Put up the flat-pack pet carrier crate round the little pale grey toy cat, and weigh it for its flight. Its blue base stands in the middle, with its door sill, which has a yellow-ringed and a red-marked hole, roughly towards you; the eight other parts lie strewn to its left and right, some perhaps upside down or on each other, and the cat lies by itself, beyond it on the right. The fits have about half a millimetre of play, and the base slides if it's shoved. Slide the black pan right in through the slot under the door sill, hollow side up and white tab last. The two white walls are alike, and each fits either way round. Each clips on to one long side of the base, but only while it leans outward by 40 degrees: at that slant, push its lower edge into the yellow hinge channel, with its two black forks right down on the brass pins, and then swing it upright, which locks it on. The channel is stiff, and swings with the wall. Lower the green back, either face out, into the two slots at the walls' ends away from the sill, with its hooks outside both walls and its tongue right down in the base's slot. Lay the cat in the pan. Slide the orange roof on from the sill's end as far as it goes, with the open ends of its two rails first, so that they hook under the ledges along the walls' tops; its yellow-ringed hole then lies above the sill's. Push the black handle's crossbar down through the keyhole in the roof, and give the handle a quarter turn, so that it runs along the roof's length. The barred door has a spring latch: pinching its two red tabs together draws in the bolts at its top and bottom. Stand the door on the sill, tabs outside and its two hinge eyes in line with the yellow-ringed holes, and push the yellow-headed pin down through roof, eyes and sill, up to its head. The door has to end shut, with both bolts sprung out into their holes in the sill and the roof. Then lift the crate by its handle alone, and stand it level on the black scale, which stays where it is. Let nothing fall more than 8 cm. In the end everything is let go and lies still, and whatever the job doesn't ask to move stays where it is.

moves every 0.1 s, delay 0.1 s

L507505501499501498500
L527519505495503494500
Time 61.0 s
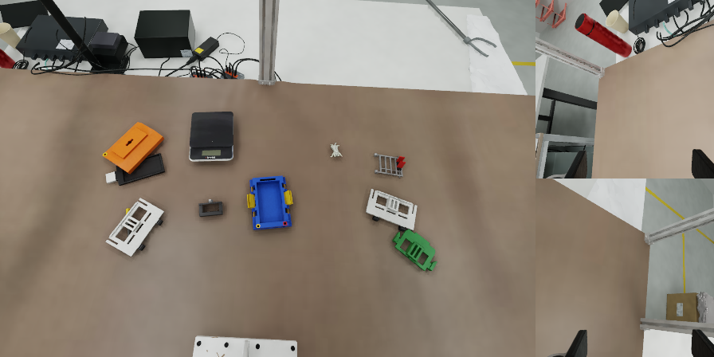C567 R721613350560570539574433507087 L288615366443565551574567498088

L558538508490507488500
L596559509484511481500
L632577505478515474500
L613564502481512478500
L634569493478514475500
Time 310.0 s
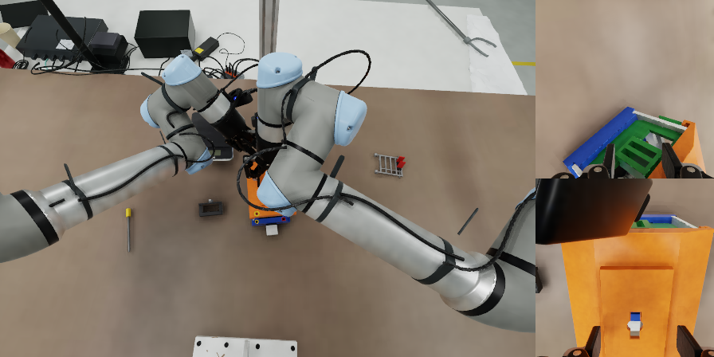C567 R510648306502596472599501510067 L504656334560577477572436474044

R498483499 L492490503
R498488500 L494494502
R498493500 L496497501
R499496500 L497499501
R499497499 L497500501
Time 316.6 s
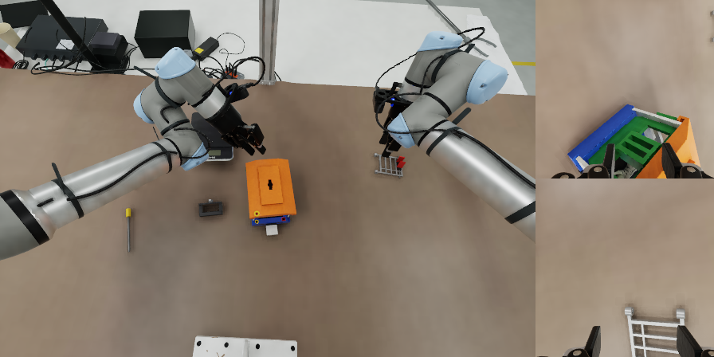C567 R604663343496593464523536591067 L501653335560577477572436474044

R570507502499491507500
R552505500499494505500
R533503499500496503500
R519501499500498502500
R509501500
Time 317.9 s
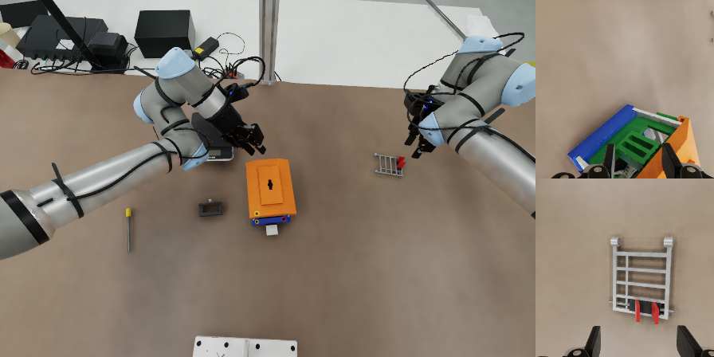C567 R625665344492593463511538592067 L501653335559577477572436474044

L508514512506486507500
L508518516509481510500
L506519520511476513500
L501518522514472515500
L494514523516469516500
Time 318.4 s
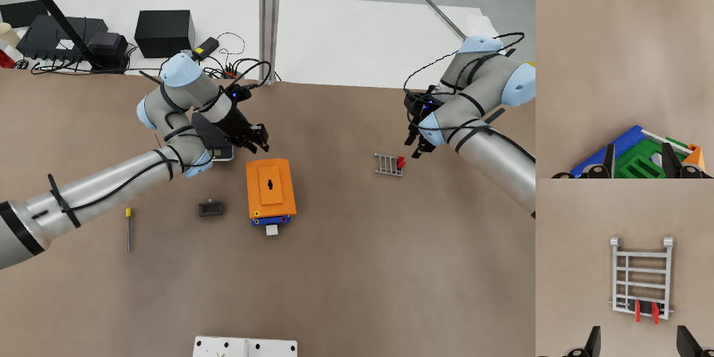C567 R625665344492593463511538592067 L504657340556583491581444482044

L485508521519467517500
L475499519521466518500
L465489515523466518500
L456478511524467518500
L449468506525468517500
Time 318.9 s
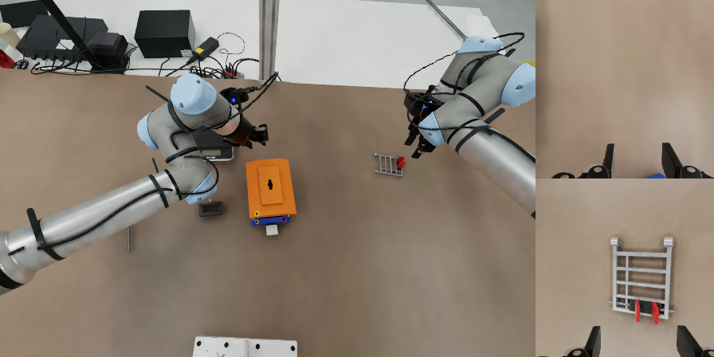C567 R625665344492593463511538592067 L499658346537589525592461502044

L445459501525471516500
L443453497525474514500
L445450494524478513500
L450451493521482511500
L458457493518486509500
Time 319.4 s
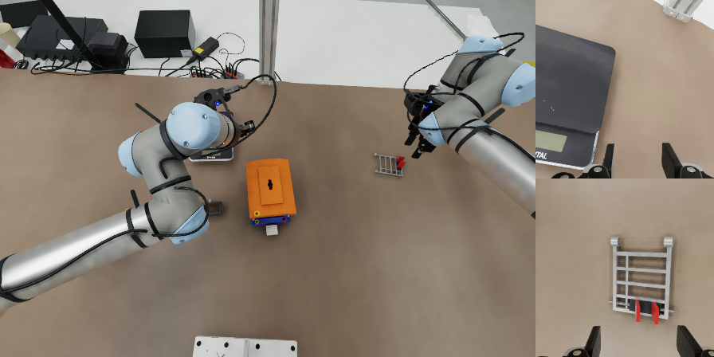C567 R625665344492593463511538592067 L484647347511583555594473522044

L468467494513490506500
L479478495508494504500
L488488497505496502500
L494494498502498501500
L497498498
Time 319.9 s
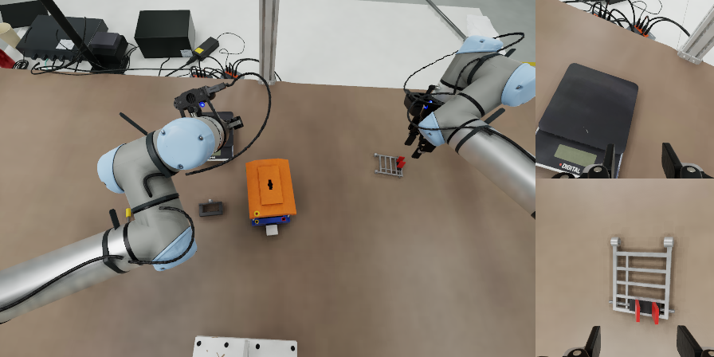C567 R625665344492593463511538592067 L475637346500575566593476528044

L498499498
L499500499
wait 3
L498508493500500502500
L494525475502500506500
L488548449504500512500
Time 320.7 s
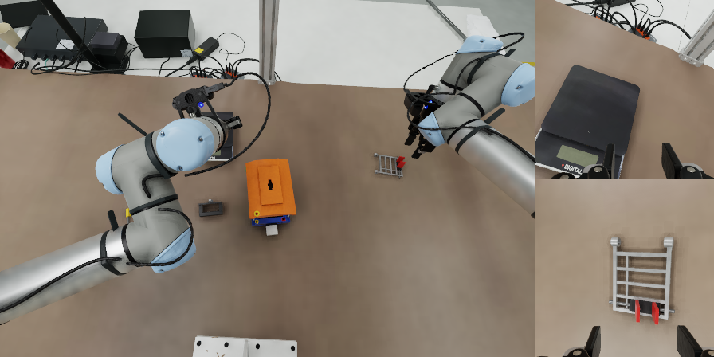C567 R625665344492593463511538592067 L474637345499575566593476529044

L482567421507501518500
L477578396510504523500
L481562413509504519500
L480558404511507520500
L481549402512509519500
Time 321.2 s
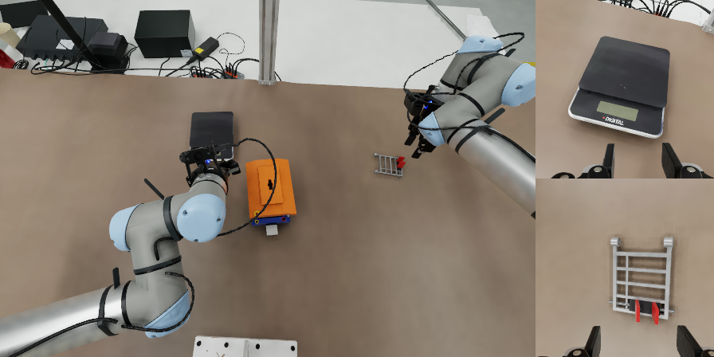C567 R625665344492593463511538592067 L469655323487569571596491526044

L483542404512511518500
L487531418511510515500
L491520443508508510500
L495511465505505506500
L498505482502503503500
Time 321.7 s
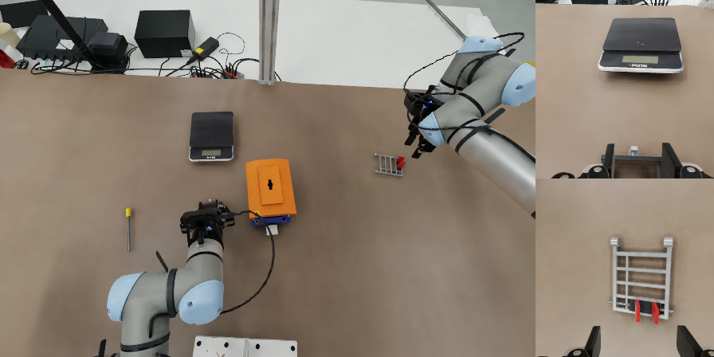C567 R625665344492593463511538592067 L465667298483558580598505517044

L499502491
L500501496
L500500498
hold
hold
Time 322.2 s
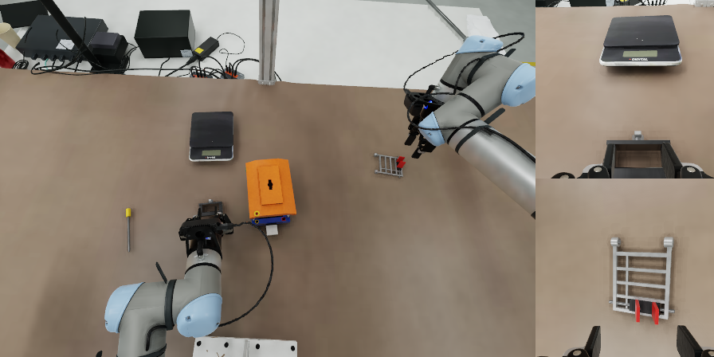C567 R625665344492593463511538592067 L464668295484557581599507515044

hold
L500505501501501499540
L499509502502501498540
L499513503503502497540
L499517504504502497540
L499518505504503497529
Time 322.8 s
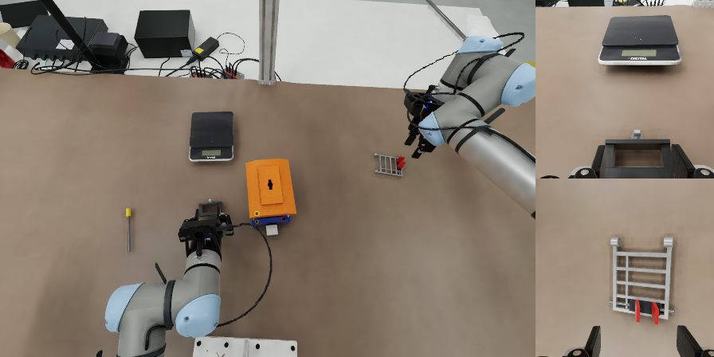C567 R625665344492593463511538592067 L464669295485556582599505514066

L499519505504503497514
L499519505504503497500
L499519505504503497500
L498517507503502497500
L498515509
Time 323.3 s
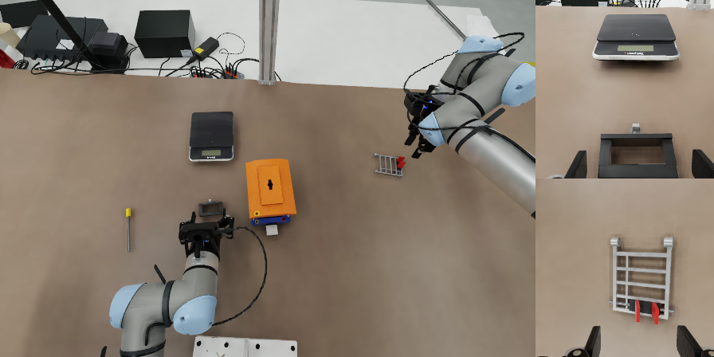C567 R625665344492593463511538592067 L464675297490553584599501511088

L498512511
L498510513
L499507512
L500505509
L500503507
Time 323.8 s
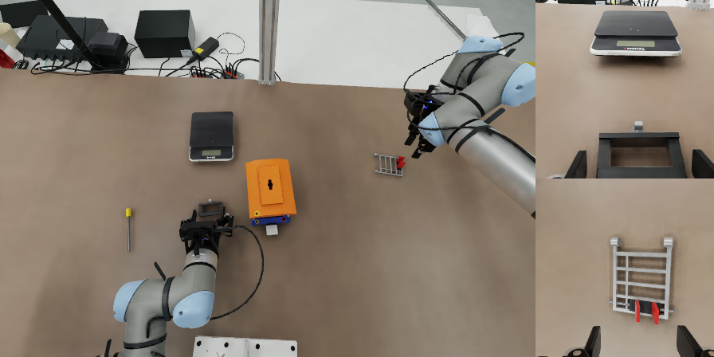C567 R625665344492593463511538592067 L464679299491552585599500511088

L500502506
L500502506
L500502505500500500460
L500501504500500500460
L501500503500500500460
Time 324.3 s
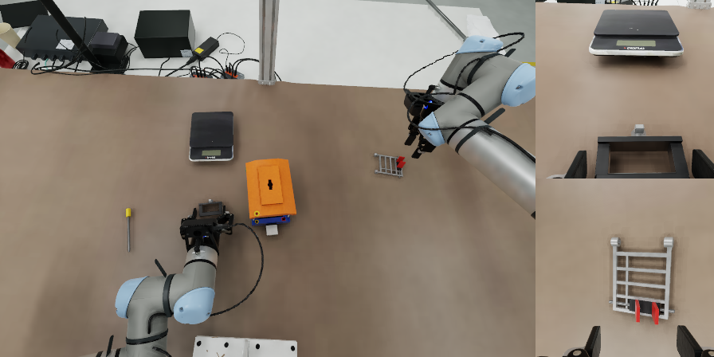C567 R625665344492593463511538592067 L463679301491552585599500510088

L501500502
L501500501500500500460
L501500501500500500460
L500500501500499500460
hold
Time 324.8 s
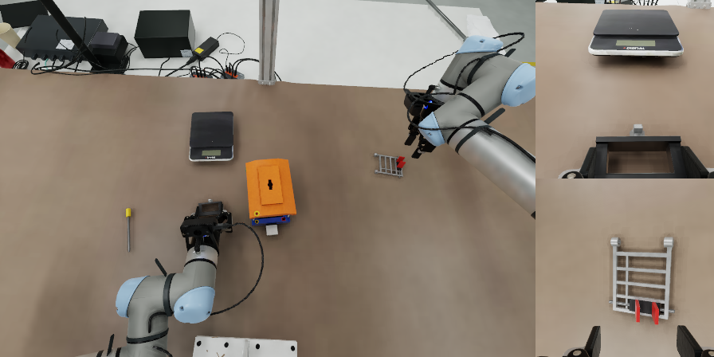C567 R625665344492593463511538592067 L464680301491552585599500510072

hold
hold
hold
L500494501
L500488501
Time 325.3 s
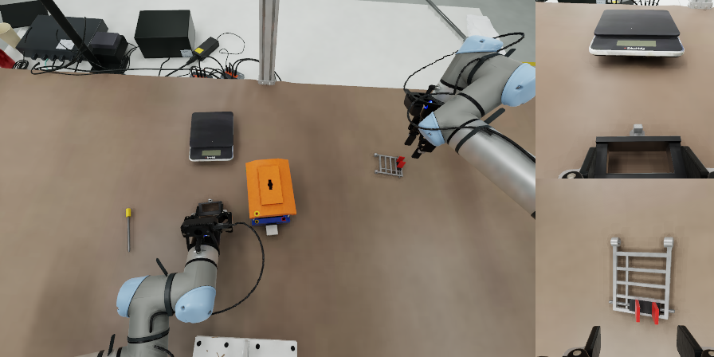C567 R625665344492593463511538592067 L464680301490552585599500511072

L500485500
L500481500
L499479500
L499480500
L499485500
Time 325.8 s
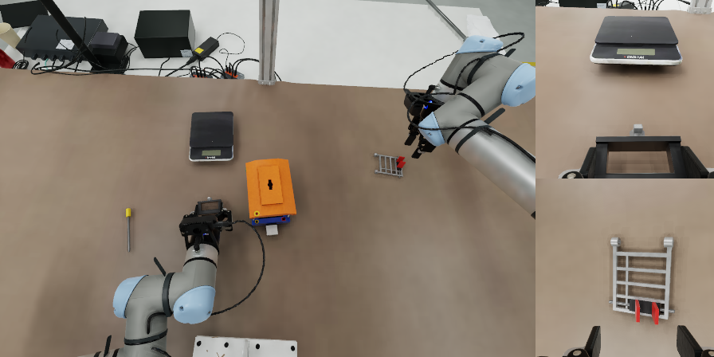C567 R625665344492593463511538592067 L464675301490552585599500511072

L500490500
L500494500
L500497500
hold
hold
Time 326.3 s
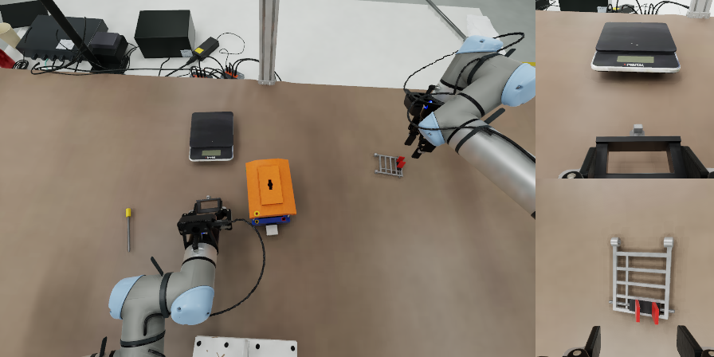C567 R625665344492593463511538592067 L464672301490552585599500511072

hold
L500498500500500499490
L503495501499498495490
L507489502499495490490
L512483504498491484490
L516476505497487477490
L521468506497483471490
L525462507496479466490
